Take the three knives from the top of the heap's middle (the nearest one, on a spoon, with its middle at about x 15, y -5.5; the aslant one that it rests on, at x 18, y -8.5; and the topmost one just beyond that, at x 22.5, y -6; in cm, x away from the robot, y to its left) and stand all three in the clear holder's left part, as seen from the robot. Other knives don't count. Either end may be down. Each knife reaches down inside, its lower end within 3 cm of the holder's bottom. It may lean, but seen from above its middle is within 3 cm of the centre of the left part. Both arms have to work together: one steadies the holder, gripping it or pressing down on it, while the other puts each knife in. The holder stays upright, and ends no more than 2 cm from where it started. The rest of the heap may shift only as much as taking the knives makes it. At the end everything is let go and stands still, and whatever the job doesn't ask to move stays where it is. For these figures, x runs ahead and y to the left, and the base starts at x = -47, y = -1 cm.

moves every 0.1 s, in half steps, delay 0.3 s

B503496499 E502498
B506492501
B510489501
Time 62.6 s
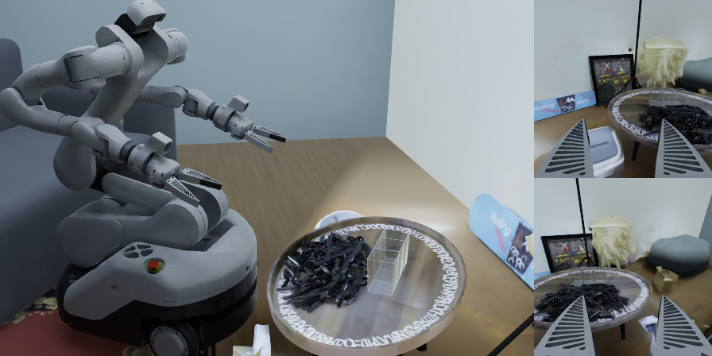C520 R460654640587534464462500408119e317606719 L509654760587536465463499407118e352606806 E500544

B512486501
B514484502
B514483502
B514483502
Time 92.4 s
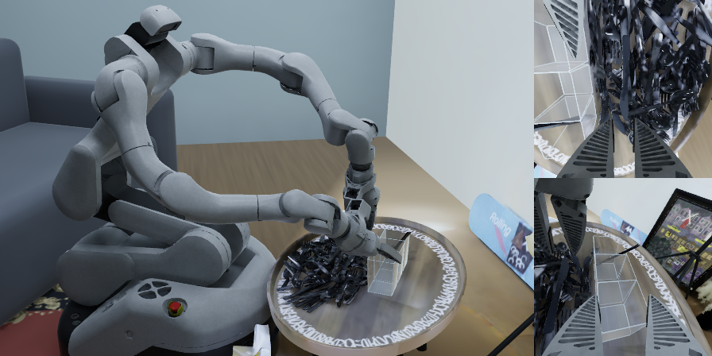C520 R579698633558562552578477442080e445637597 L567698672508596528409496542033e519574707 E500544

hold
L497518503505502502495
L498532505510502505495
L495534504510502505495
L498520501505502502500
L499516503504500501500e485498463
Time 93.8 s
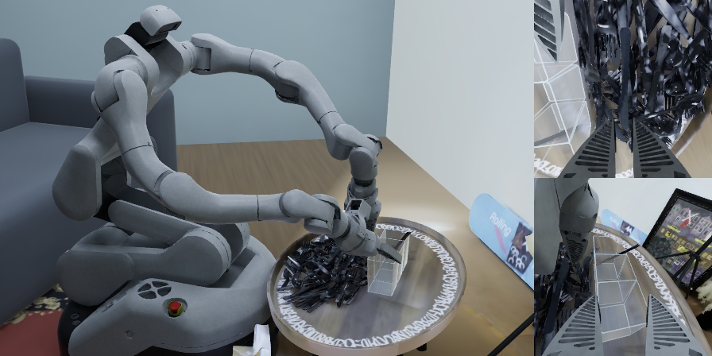C520 R579698633558562552578477442080e445637597 L567706673505594534410489542027e514578693 E500544

L502500495
hold
hold
hold
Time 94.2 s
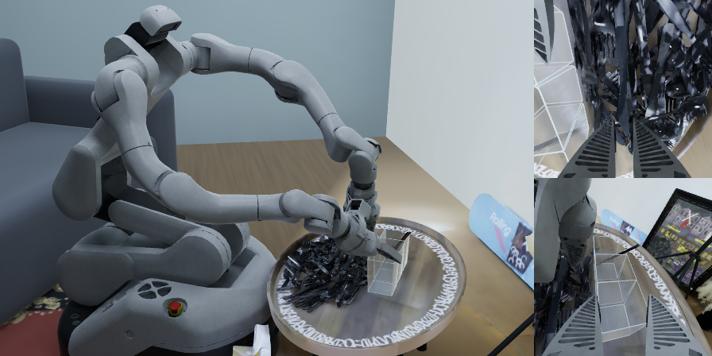C520 R579698633558562552578477442080e445637597 L567708673505594534410489543027e512578691 E500544

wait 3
L500504500
L500506500
L498506501
L498506501
L500504500500500500495e493498487
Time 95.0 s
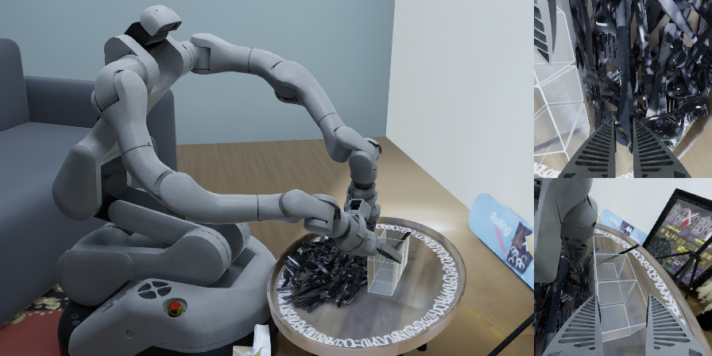C520 R579698633558562552578477442080e445637597 L567709673505594534410489542027e512579690 E500544

L501502502500500500495e493498487
L506494494499502498495
L503496497500502500495
L499498498500500500495
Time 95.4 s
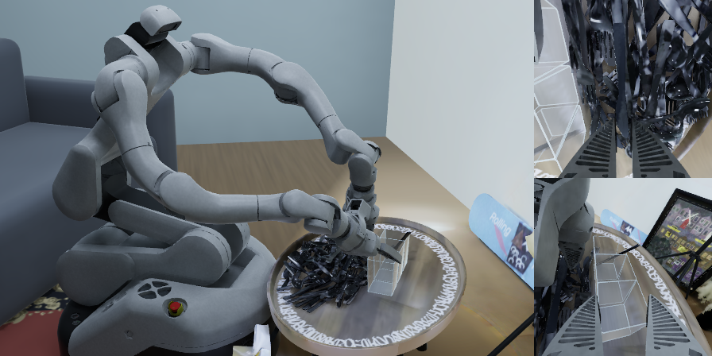C520 R579698633558562552578477442080e445637597 L566710674504594535410489542023e511579689 E500544

L502498499500500500495
L502498499500500500495
L502500499500500500495
L500500500500500500495
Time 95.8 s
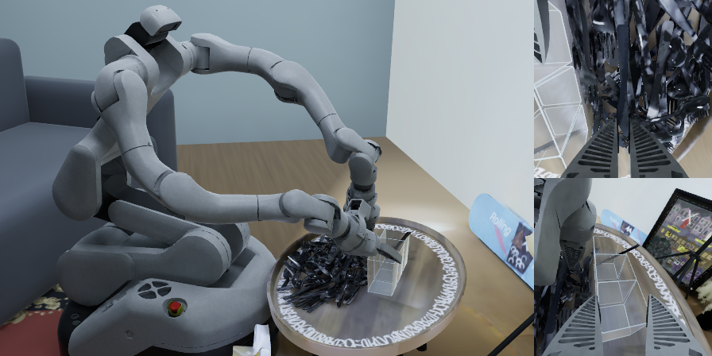C520 R579698633558562552578477442080e445637597 L567710673505594535410489543016e511579689 E500544

L500500500502500499509
L498486501
L501474502
L501462504
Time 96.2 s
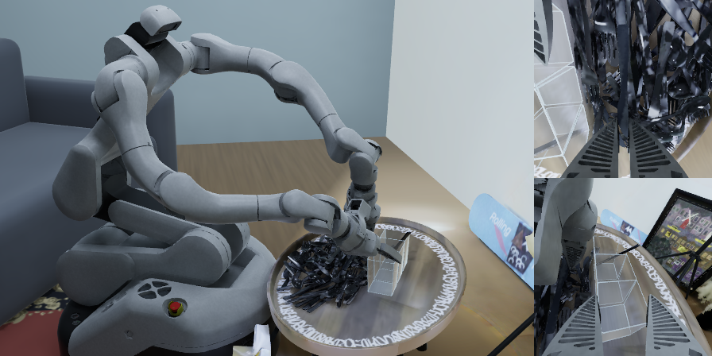C520 R579698633558562552578477442080e445637597 L567709673505594534410489543016e511578689 E500544

L501458504
L501474504
L501490502
L496498501
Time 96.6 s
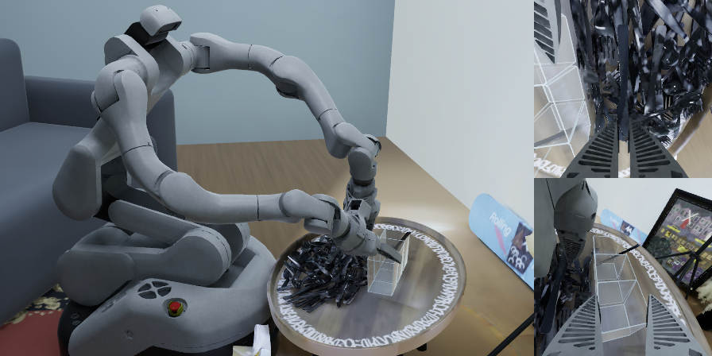C520 R579698633558562552578477442080e445637597 L567704672506593535411489543016e512575689 E500544

L496500501
L497500503
L497500503
hold
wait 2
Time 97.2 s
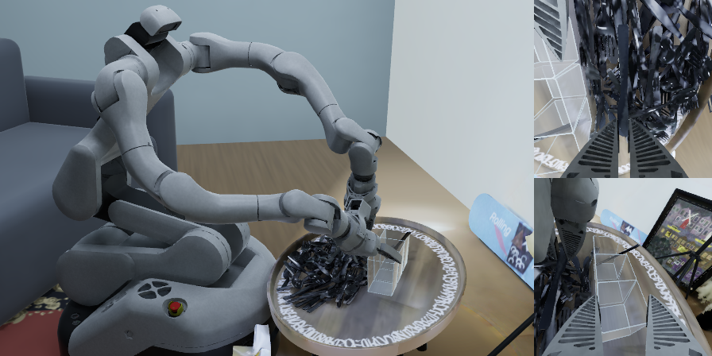C520 R579698633558562552578477442080e445637597 L567702673506593535410489543016e512572691 E500544

L498470511504506494500
L497438522508512487500
L501400534514520478500
L502374542517524475500
L526366531522532465500
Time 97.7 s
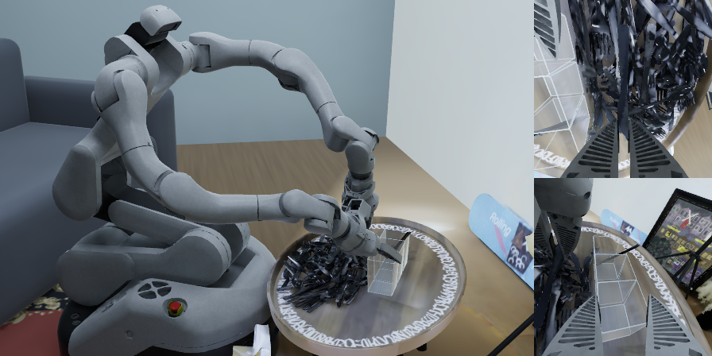C520 R579698633558562552578477442080e445637597 L566699674508593537411490545016e513568692 E500544

L552370520525540457500e451406468
L572400494529544456500e441448436
L591422475531544455500
L604448457531546455500
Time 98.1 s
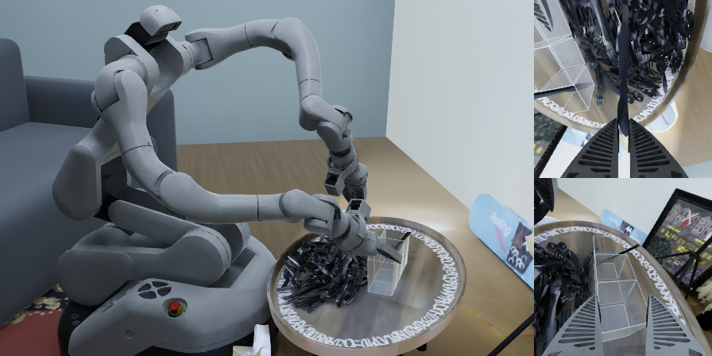C520 R579698633558562552578477442080e445637597 L567676683534582546420499560016e511549694 E500544

L606464450532548457500
L604474445530546458500
L603478443530546458500
L568520447523536469500
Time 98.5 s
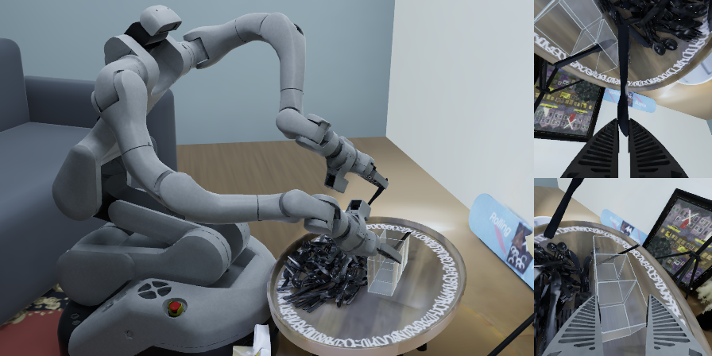C520 R579698633558562552578477442080e445637597 L587662681570555546443505582016e501549681 E500544

L532564453516526480500e493632487
L498590463507516491500e499620503
L475606490
L473602490
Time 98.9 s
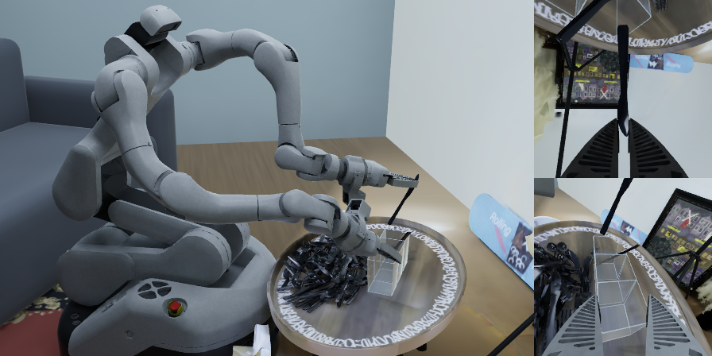C520 R579698633558562552578477442080e445637597 L607659673592525531468500595016e496568672 E500544

L473598484
L475584483e484584516
L478570486e490570520
L487544505501498502514
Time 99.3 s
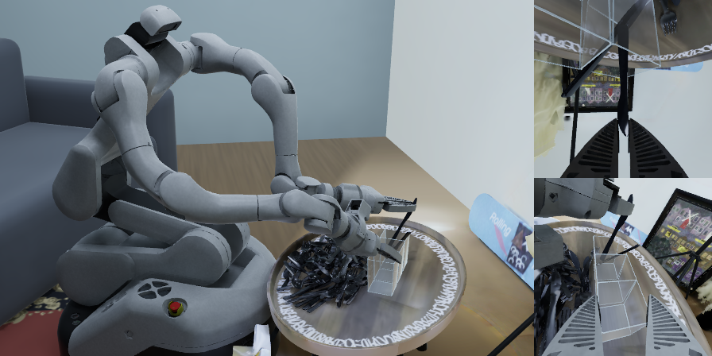C520 R579698633558562552578477442080e445637597 L604677671593522529470499596016e494589673 E500544

L491520499501500502512
L497504492500502500507
L499502492
L499502492
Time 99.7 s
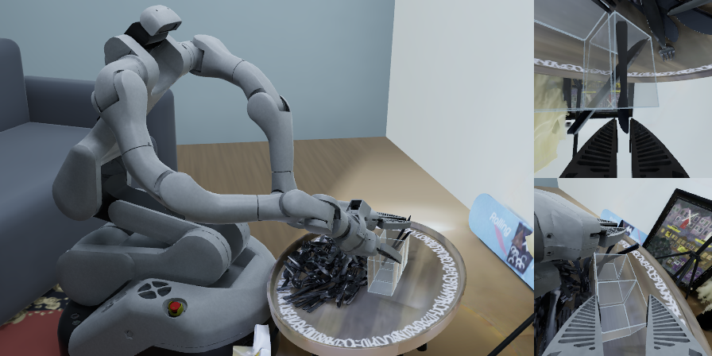C520 R579698633558562552578477442080e445637597 L601688670593522529471499596023e492601675 E500544

L501500491
L500500494
L499500496
hold
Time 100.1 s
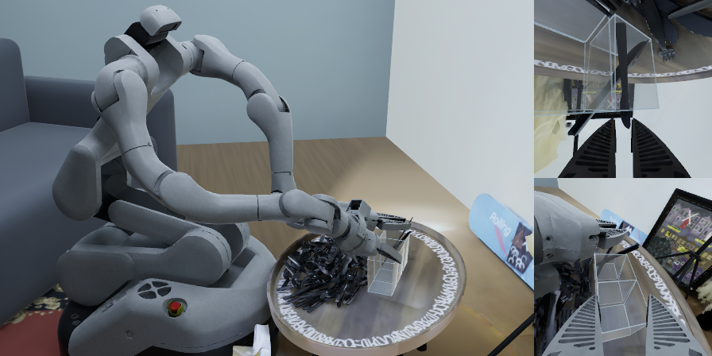C520 R579698633558562552578477442080e445637597 L601688670593522529471499596026e492601675 E500544

hold
R500500500500500500532 L480480492497500510500
R500500500500500500532 L462458488495500517500
R500500500500500500518 L460434495494498519500
L459434504493496522500
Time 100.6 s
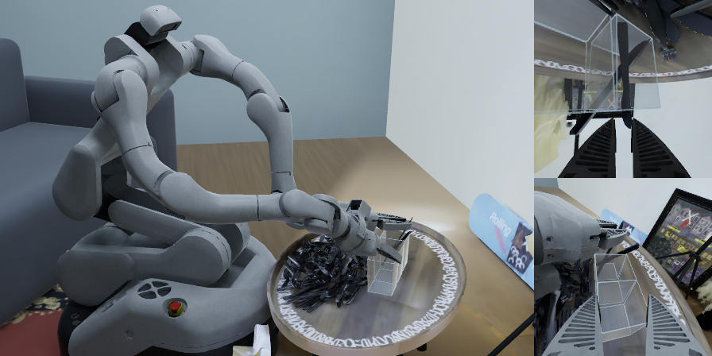C520 R579698633558562552578477442087e445637597 L600688668593524528472498596026e493598675 E500544

L465442508494498519500e536384525
R491490486 L472452512495498515500
R482482472 L474460509495498515500
R472476457 L486474507496498508500
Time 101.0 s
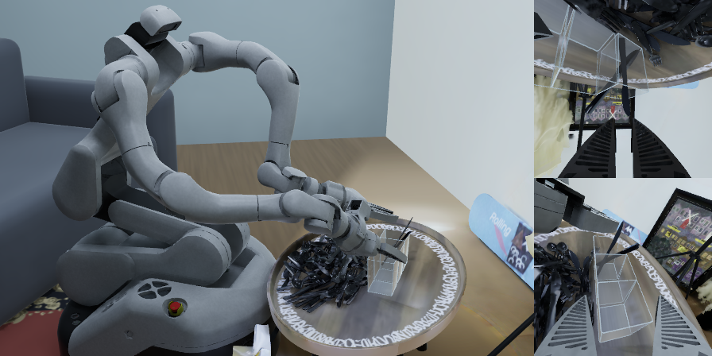C520 R579698633558562552578477442111e445637596 L589680666588539526472498596026e499576674 E500544

R468478456 L499488509
R470482462 L501498508
R475486471 L501500508
R483490481 L500500506
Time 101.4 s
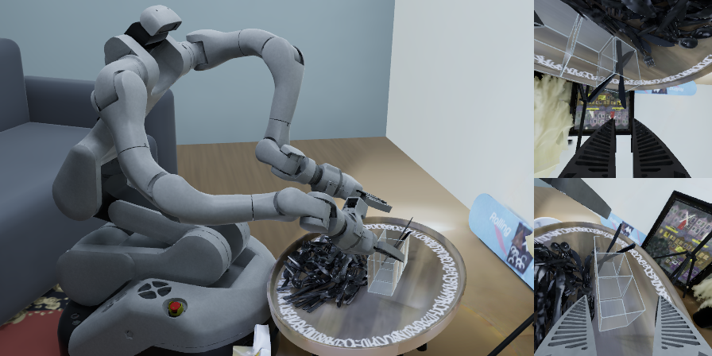C520 R575694628558562552578476442111e442638593 L585673666585547525473499596026e503563679 E500544

R487492486 L500500506e491492493
R487492488 L499498504e491492493
R487492488 L502494495
R490492489
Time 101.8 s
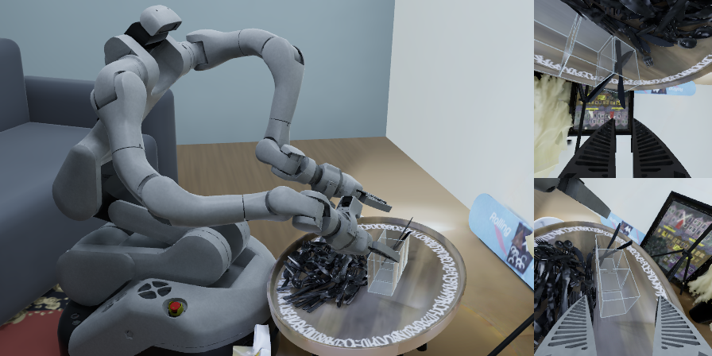C520 R571692622558563552578476442111e438638589 L585674667584547526472498596026e503563679 E500544

R490494491
R493494492
R493494492
R493492492
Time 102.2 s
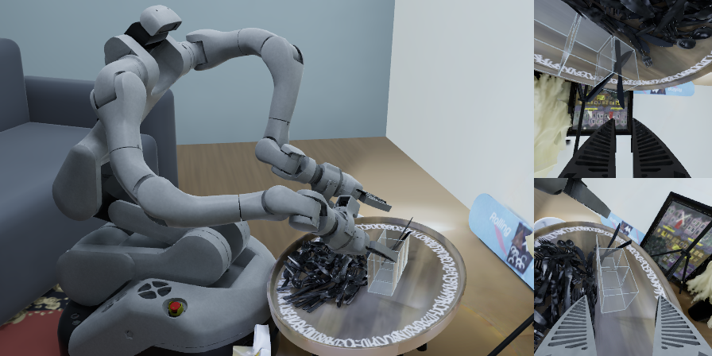C520 R569690620558563552578476442111e436638587 L585673667585547526472499596026e502562678 E500544

R494494494
R495496498
hold
hold
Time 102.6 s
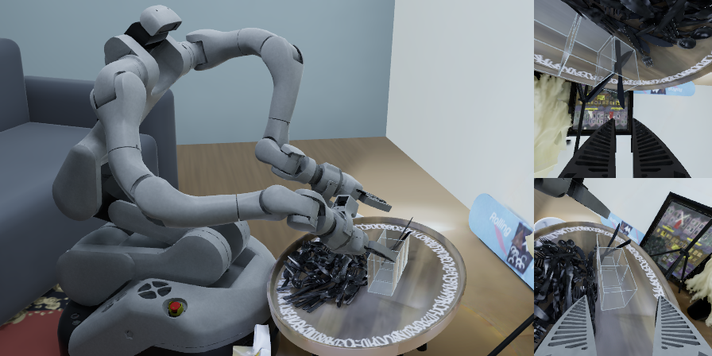C520 R568689618558563552578476442111e435638586 L585673667585547526472499596026e502562678 E500544

hold
hold
hold
hold
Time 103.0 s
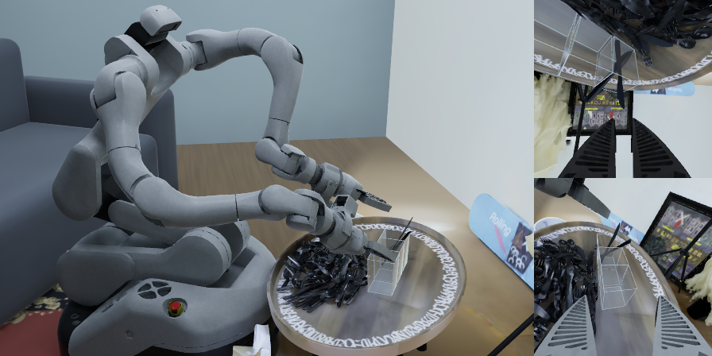C520 R568689618558563552578476442111e434638586 L585673667585547526472499596026e502562678 E500544

hold
hold
hold
hold
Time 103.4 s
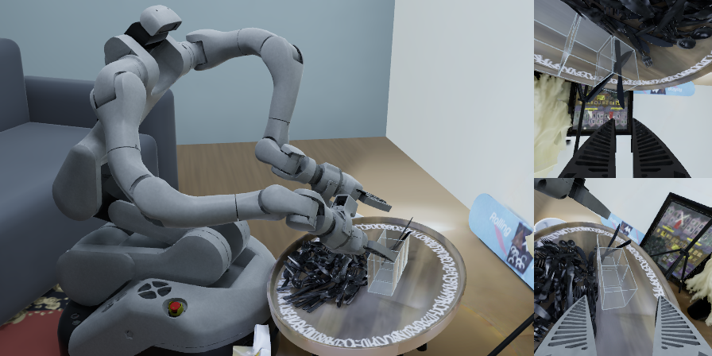C520 R568689618558562552578476442111e434638585 L585673667585547526472499596026e502562678 E500544

hold
hold
hold
hold
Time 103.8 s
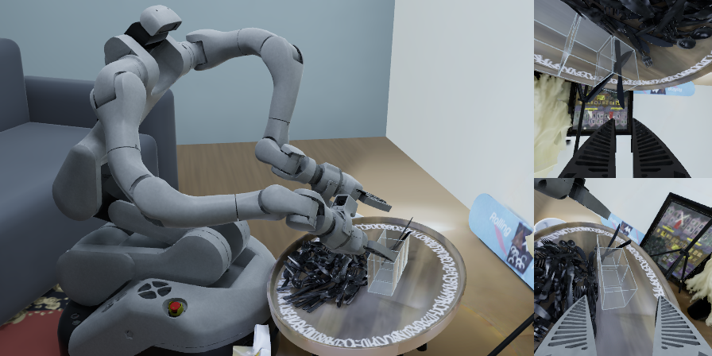C520 R568689618558562552578476442111e434638585 L585673667585547526472499596026e502562678 E500544

hold
hold
hold
hold
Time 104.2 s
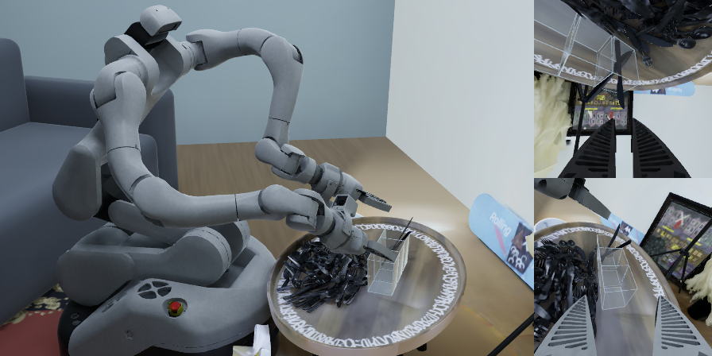C520 R568689618558562552578476442111e434638585 L585673667585547526472499596026e502562678 E500544

done
